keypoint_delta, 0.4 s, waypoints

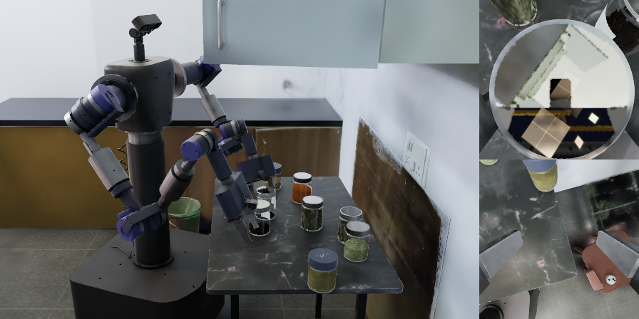R 35 690 1263, 41 91 -11, -26 0 -97, 90. L 104 798 1727, 29 87 -41, -82 0 -57, 82. Camera 873, 0 34 94, 100 0 0

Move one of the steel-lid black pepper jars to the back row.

R500500500499500496501500504 L516469507503500502495500497
